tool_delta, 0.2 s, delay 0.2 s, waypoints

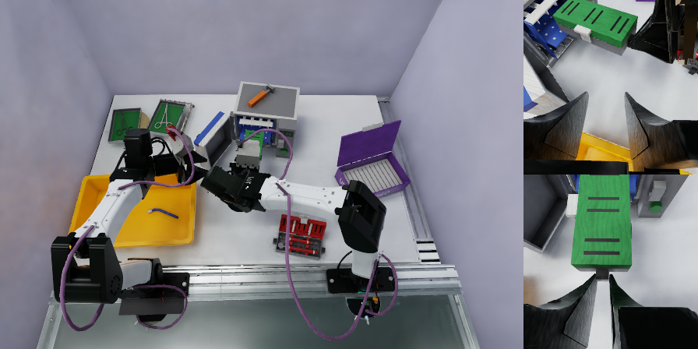R -30 795 459, 10 45 89, 99 1 -12, 14. L -154 761 463, 90 26 35, 37 0 -93, 44. Camera 956, 1 87 49, 100 -1 0

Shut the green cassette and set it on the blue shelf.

R495496527501500499486 L501500501500500501500
